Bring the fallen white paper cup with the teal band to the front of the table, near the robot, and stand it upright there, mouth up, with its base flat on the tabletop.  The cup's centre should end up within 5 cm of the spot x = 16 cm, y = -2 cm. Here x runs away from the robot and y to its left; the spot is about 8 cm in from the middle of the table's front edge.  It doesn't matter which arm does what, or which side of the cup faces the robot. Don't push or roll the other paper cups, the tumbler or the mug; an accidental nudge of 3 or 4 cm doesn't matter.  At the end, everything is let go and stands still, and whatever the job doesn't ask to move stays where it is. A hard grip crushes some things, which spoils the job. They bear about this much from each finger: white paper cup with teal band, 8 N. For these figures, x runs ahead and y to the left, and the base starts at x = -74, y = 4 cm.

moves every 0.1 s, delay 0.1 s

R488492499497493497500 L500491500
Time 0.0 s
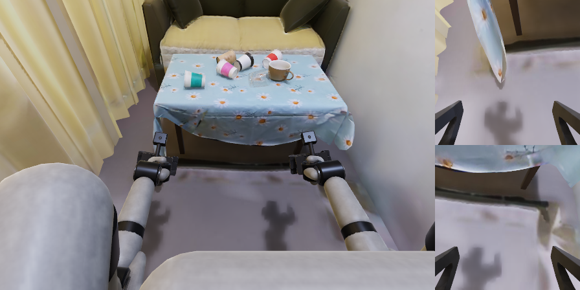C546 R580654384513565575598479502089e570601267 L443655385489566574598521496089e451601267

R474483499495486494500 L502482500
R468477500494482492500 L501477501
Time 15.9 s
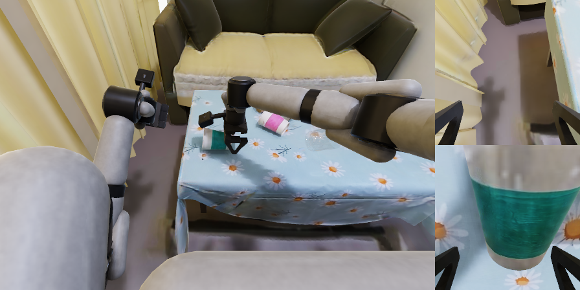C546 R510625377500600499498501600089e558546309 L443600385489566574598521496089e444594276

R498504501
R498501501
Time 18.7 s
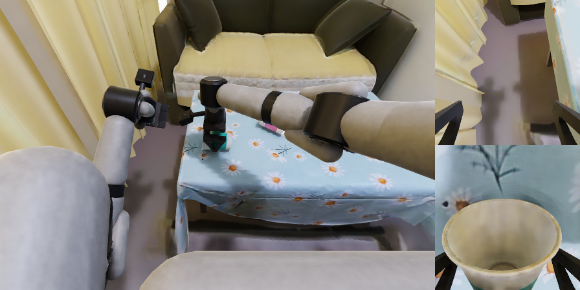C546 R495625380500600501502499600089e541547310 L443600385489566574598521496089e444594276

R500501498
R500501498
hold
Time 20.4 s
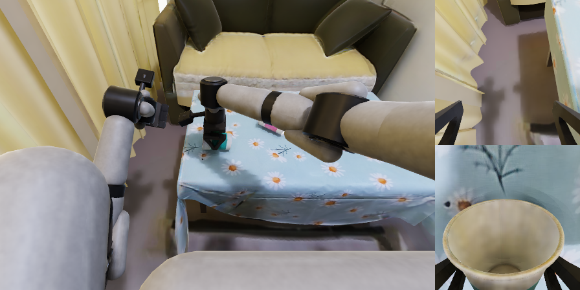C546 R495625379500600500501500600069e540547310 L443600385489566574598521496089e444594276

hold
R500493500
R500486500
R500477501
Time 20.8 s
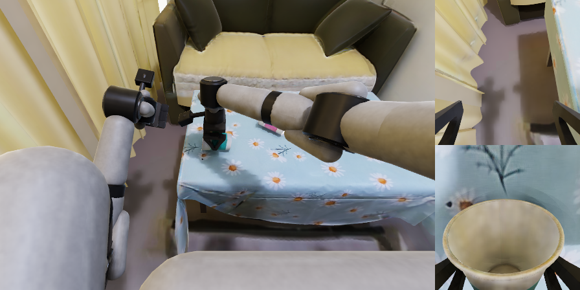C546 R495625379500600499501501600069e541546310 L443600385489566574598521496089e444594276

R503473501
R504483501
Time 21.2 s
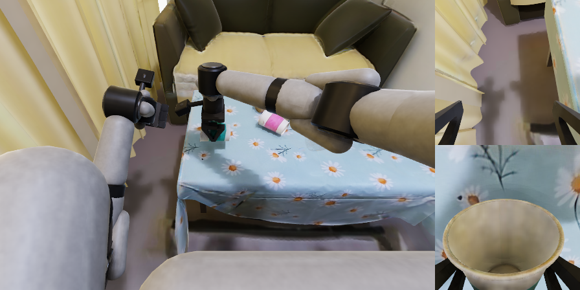C546 R494616380499600501500499600069e543543310 L443600385489566574598521496089e444594276

R503502498
R503502498
R504502498
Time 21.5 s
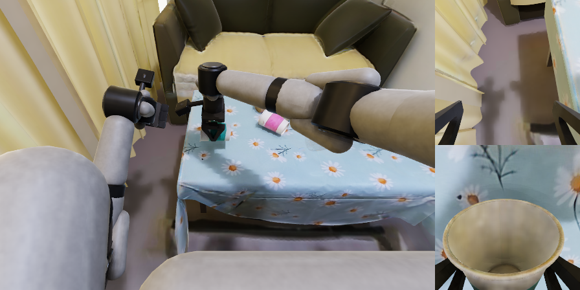C546 R495616380500600500501500600069e543543310 L443600385489566574598521496089e444594276

R502501499
hold
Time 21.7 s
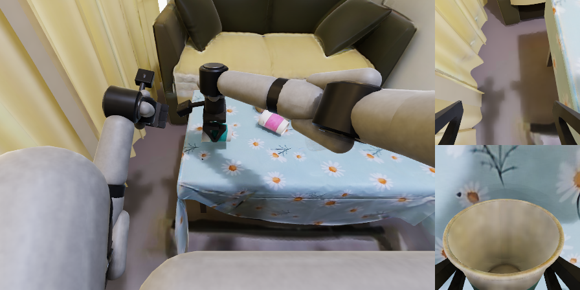C546 R495616380500600500501500600069e543543310 L443600385489566574598521496089e444594276

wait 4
R513494496502502506500
R525489492503504512500
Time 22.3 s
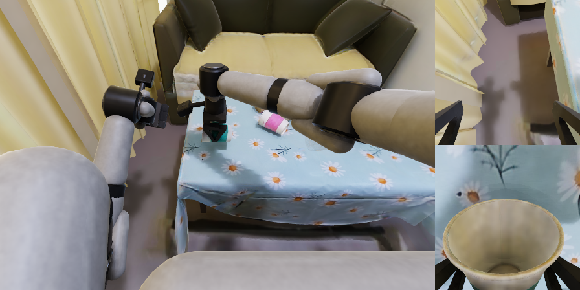C546 R495616379498600500501500600069e546543310 L443600385489566574598521496089e444594276

R538491496504505511500
R546497497503507509500
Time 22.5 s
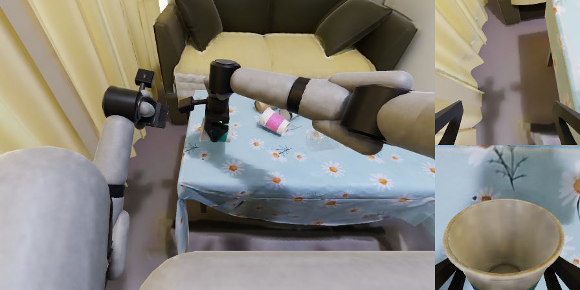C546 R497613376489599502502498600069e557544310 L443600385489566574598521496089e444594276

R541494494503506511500
R537492493504505512500
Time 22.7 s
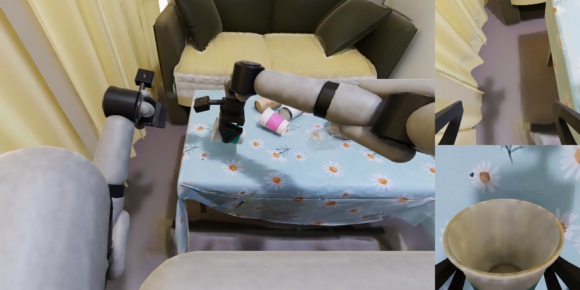C546 R505612375482598504506497600069e568546307 L443600385489566574598521496089e444594276

R541495493504505511500
R542497491503505511500
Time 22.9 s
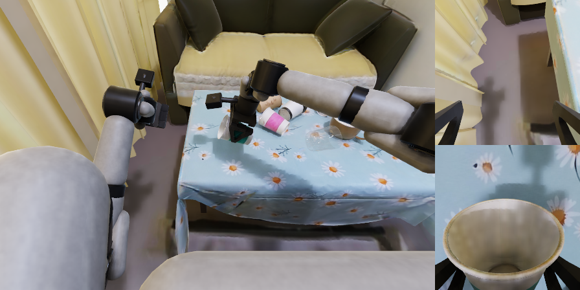C546 R513610372472596508510494599069e581549302 L443600385489566574598521496089e444594276

R541497491503505512500
R527499496503503507500
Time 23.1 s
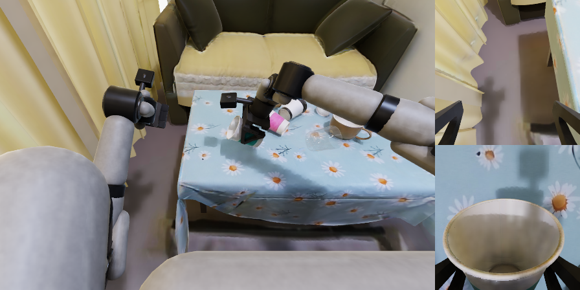C546 R518609370466593510513494599069e588550298 L443600385489566574598521496089e444594276

R528501495503503506500
R528496492504503510500
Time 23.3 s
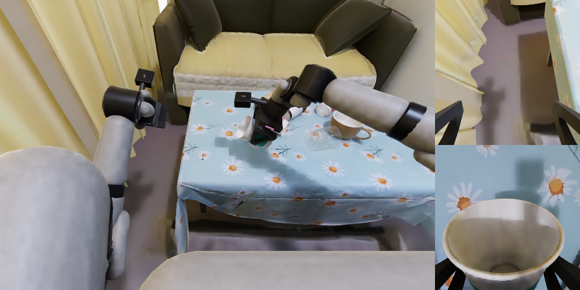C546 R524608369460591513515493599069e595552292 L443600385489566574598521496089e444594276

R538496492504505512500
R543501492503506511500
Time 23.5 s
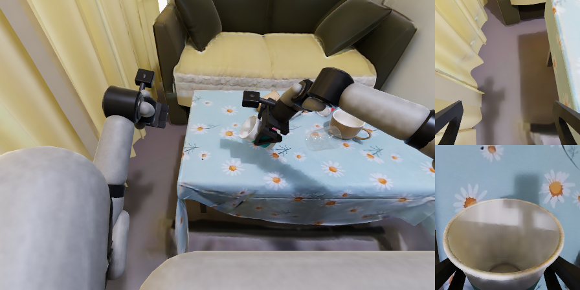C546 R528606367453587516517492598069e600553288 L443600385489566574598521496089e444594276

R540503488503505512500
R533501490503504511500
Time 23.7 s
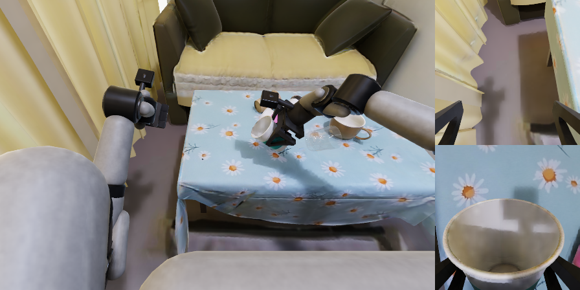C546 R536606366447582519522492597069e606553281 L443600385489566574598521496089e444594276

R535503491504505512500
R535502490505505514500
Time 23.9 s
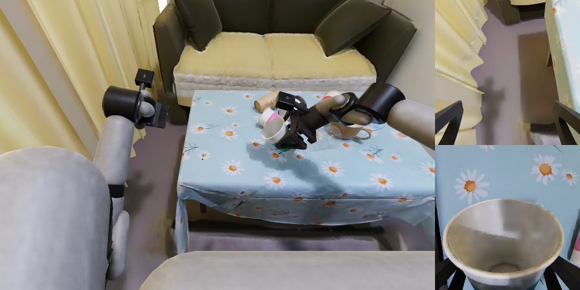C546 R543605363438575523526491596069e612552273 L443600385489566574598521496089e444594276

R530504491503504509500
R529506491503504510500
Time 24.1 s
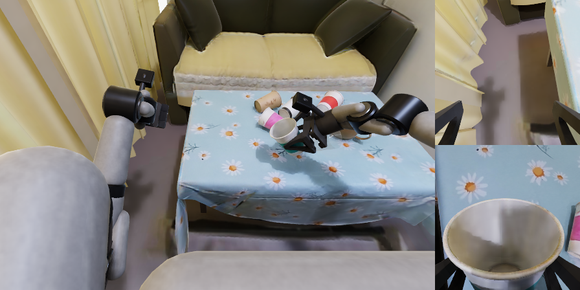C546 R548606362434570526529491595069e614551268 L443600385489566574598521496089e444594276

R527501493505505516500
R533506493505507516500
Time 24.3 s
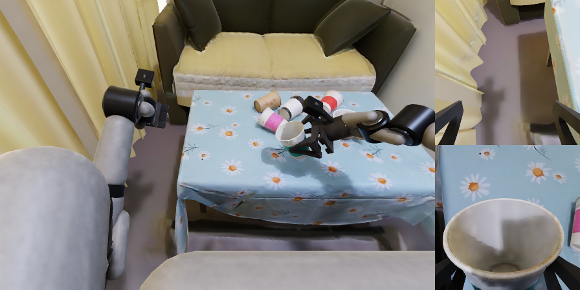C546 R551605360427562529531491595069e616549265 L443600385489566574598521496089e444594276

R531513492504507516500
R522511493505506517500
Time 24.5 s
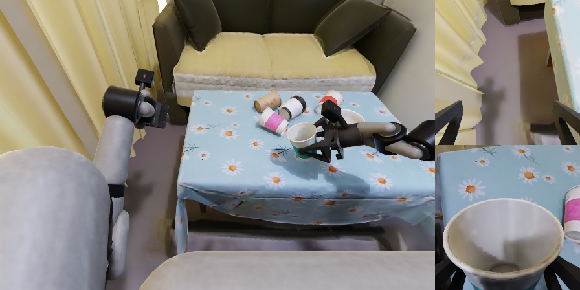C546 R557607358422552534536493593069e618548261 L443600385489566574598521496089e444594276

R520510496505507517500
R514512498505507518500
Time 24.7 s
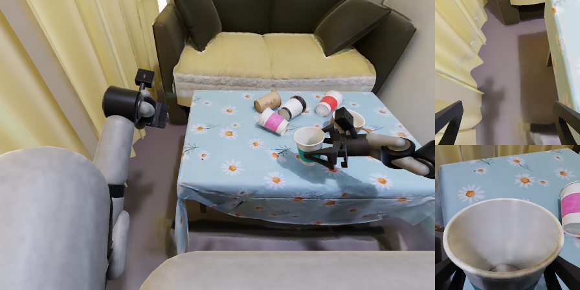C546 R561608357418541539541495591069e618550259 L443600385489566574598521496089e444594276

R510513499506506518500
R503508499504503511500
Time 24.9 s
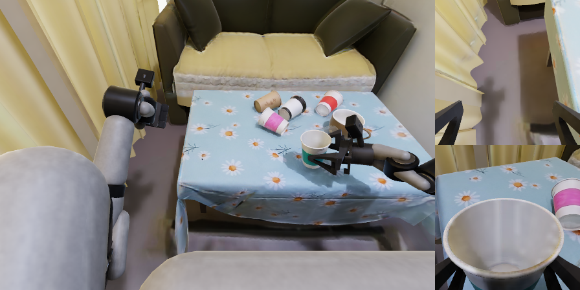C546 R565612356415526546547497588069e617556257 L443600385489566574598521496089e444594276

R501507500502502506500
R502504503502501504500
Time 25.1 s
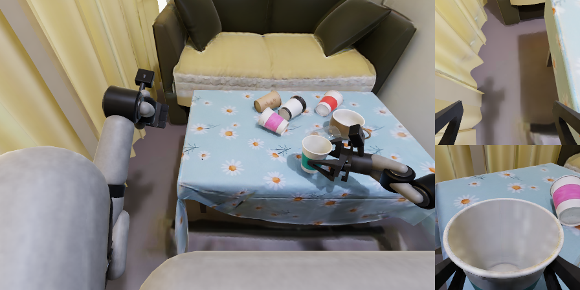C546 R565614356415523547548499588069e616560256 L443600385489566574598521496089e444594276

R502506503503501504500
R501507501502501504500
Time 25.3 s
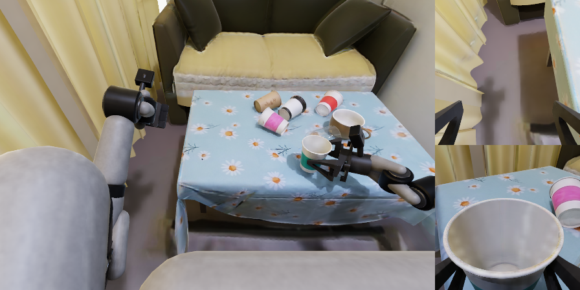C546 R565615356414520547548500587069e615562256 L443600385489566574598521496089e444594276

R500505501502501503500
R501505501503501503500
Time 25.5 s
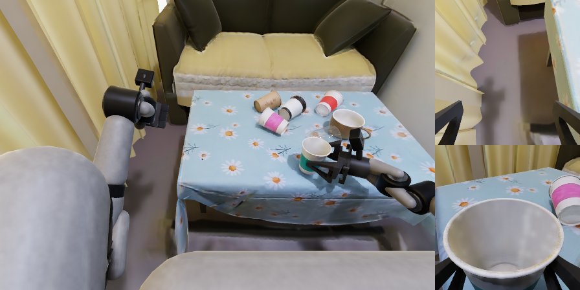C546 R565617356414518548549501587069e614565256 L443600385489566574598521496089e444594276

R502505502503501502500
R502506501502501502500
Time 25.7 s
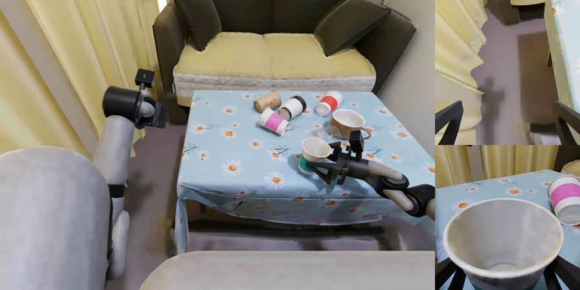C546 R565618356414515549550501587069e613567255 L443600385489566574598521496089e444594276

hold
hold
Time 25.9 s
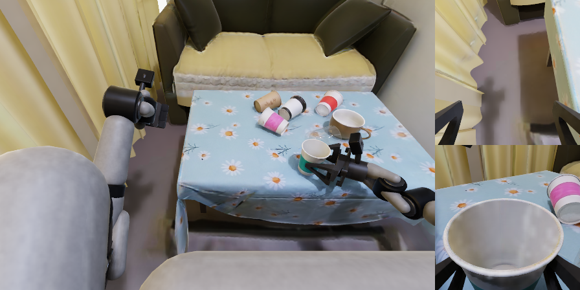C546 R565618357414513550550501586069e613569255 L443600385489566574598521496089e444594276

hold
hold
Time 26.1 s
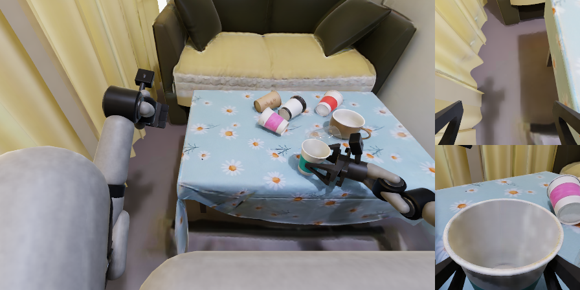C546 R565618357414513550551501586069e612569255 L443600385489566574598521496089e444594276

hold
hold
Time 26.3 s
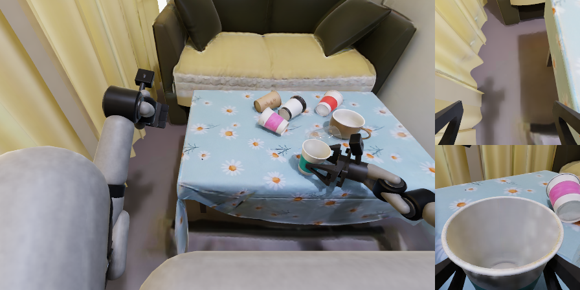C546 R565619356415513550551501586069e612569255 L443600385489566574598521496089e444594276

R500498501
hold
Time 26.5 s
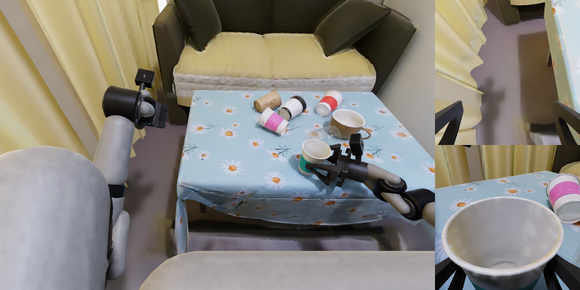C546 R565619357414513550551501586069e612569255 L443600385489566574598521496089e444594276

hold
R500499500500500500521
R500499500500500500521
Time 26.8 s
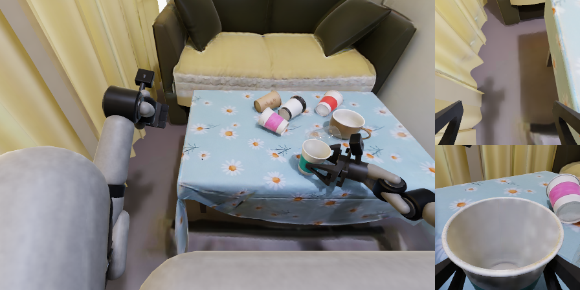C546 R565619357414513550551501586073e612569255 L443600385489566574598521496089e444594276

R500499500500500500513
hold
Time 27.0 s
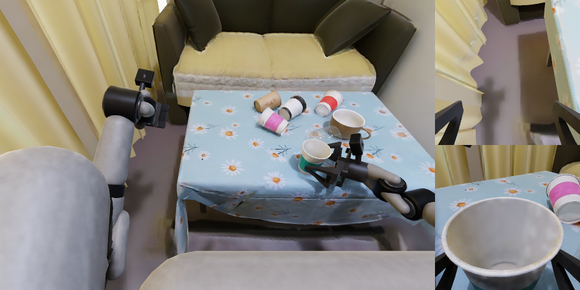C546 R565619357414513550551501586088e612569255 L443600385489566574598521496089e444594276

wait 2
R513496493
R525493486
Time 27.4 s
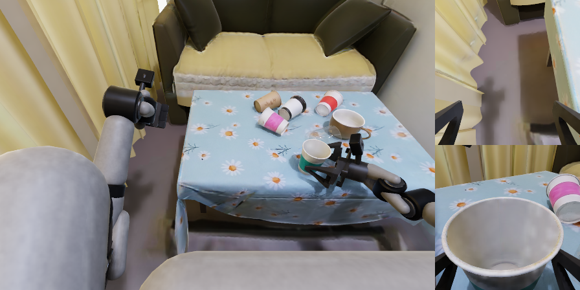C546 R567618356414513550551500586088e613568254 L443600385489566574598521496089e444594276

R521496488
R519494487
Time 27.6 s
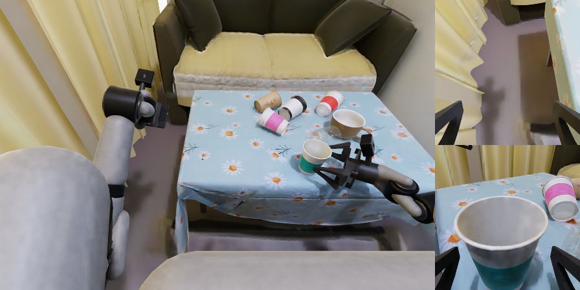C546 R571617354415513551551500586088e615566254 L443600385489566574598521496089e444594276

R522486484
R526477485
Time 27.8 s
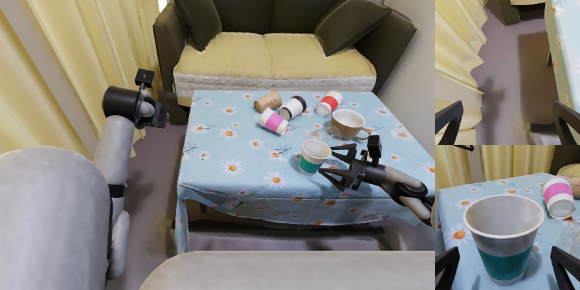C546 R574615351414512550551501586088e616562253 L443600385489566574598521496089e444594276

R521472488
R509482492
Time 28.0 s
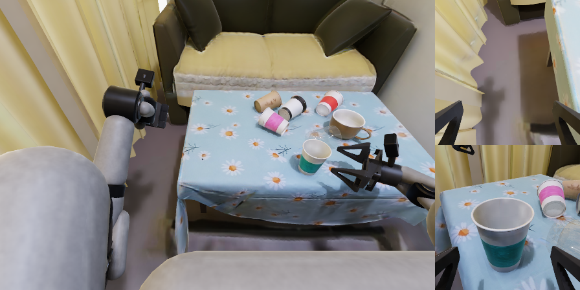C546 R580610349415512551551500586088e619554253 L443600385489566574598521496089e444594276

R504496496
R498504496
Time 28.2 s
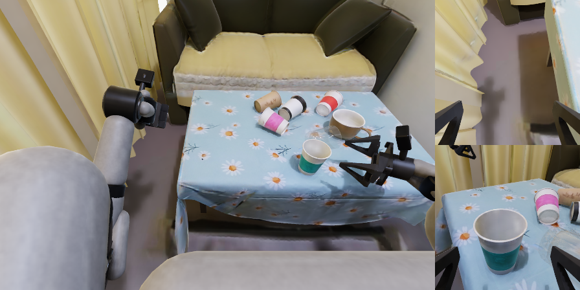C546 R582605349415514550551498586088e620548254 L443600385489566574598521496089e444594276

R498504497
R499503498
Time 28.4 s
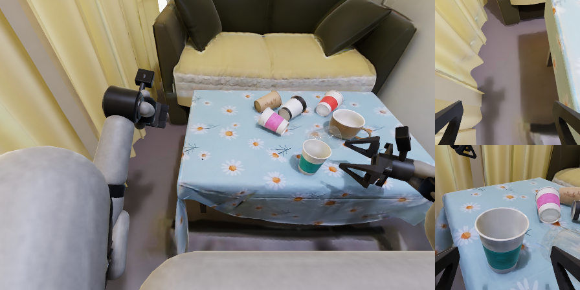C546 R581606348415513550551499586088e620548254 L443600385489566574598521496089e444594276

R500502499
hold
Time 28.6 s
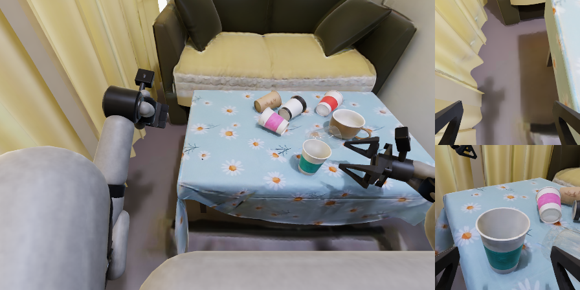C546 R581606348415513550551499586088e620548254 L443600385489566574598521496089e444594276

hold
hold
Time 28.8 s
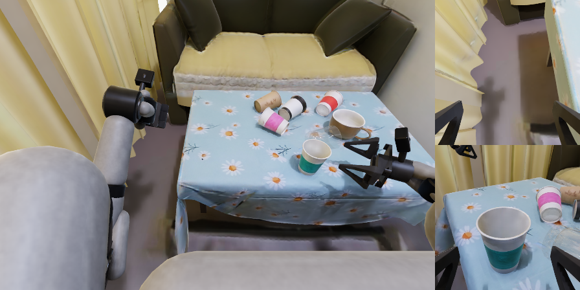C546 R581606348415513550551499586088e620548254 L443600385489566574598521496089e444594276

hold
hold
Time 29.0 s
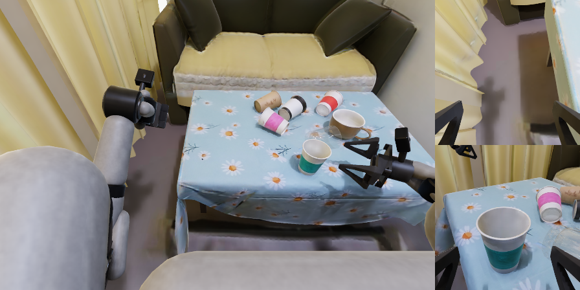C546 R581606348415513550551499586088e620548254 L443600385489566574598521496089e444594276

hold
hold
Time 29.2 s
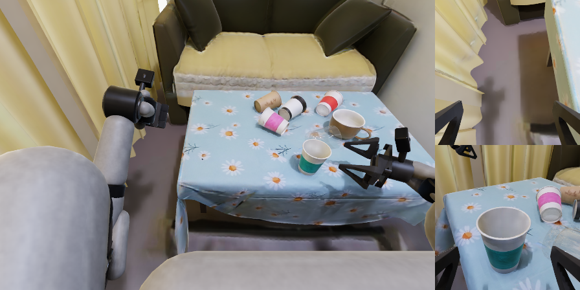C546 R581606348415513550551500586088e620548254 L443600385489566574598521496089e444594276

hold
hold
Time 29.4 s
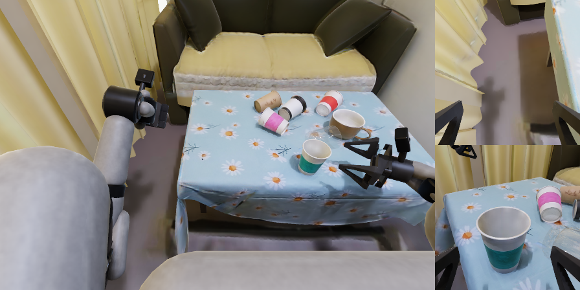C546 R581606348415513550551500586088e620548254 L443600385489566574598521496089e444594276

hold
hold
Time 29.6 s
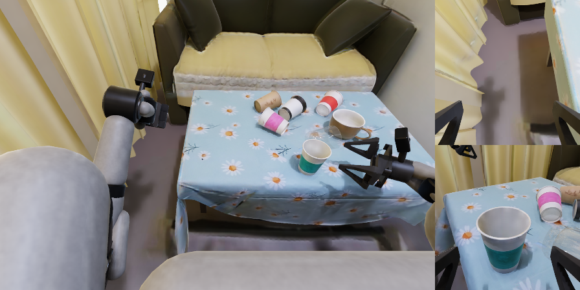C546 R581606348415513550551500586088e620548254 L443600385489566574598521496089e444594276

hold
hold
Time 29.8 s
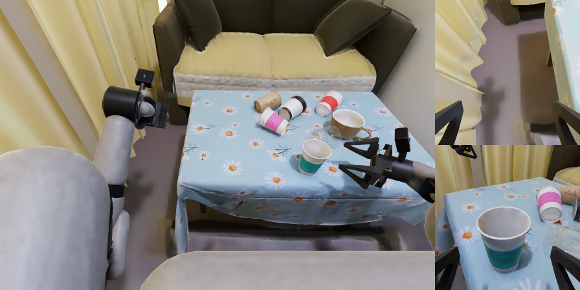C546 R581606348415513550551500586088e620548254 L443600385489566574598521496089e444594276

done
